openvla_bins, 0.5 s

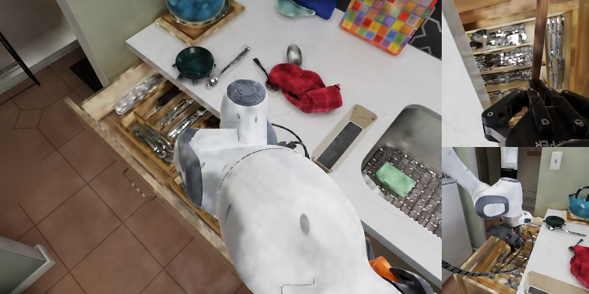R 36 50 824, -2 43 90, -82 52 -26, 14. Camera 952, -2 -49 -87

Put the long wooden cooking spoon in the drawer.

126 156 167 127 126 124 0
